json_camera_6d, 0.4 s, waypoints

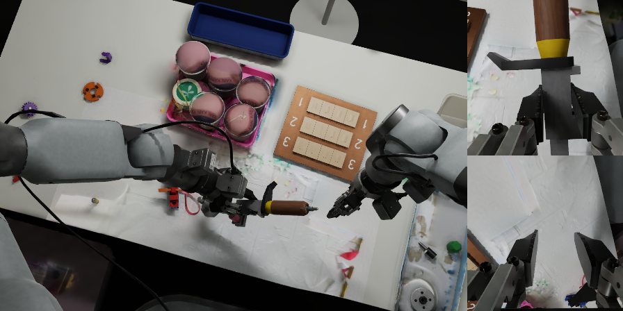R 207 110 1172, -33 45 83, -62 56 -55, 37. L 42 108 1204, 64 38 66, -19 92 -35, 24. Camera 1317, 0 -22 -97
{"right": {"position": [0.207, 0.110, 1.172], "rotation": [0.714, 0.694, -0.091, -0.619, 0.565, -0.546], "gripper": 0.037}, "left": {"position": [0.042, 0.108, 1.204], "rotation": [0.743, -0.100, -0.662, -0.188, 0.918, -0.350], "gripper": 0.024}}

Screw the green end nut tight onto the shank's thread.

{"right": {"position": [0.277, 0.132, 1.187], "rotation": [0.232, 0.910, -0.343, -0.939, 0.117, -0.323], "gripper": 0.037}, "left": {"position": [0.053, 0.069, 1.193], "rotation": [0.458, 0.330, -0.826, -0.401, 0.905, 0.139], "gripper": 0.000}}
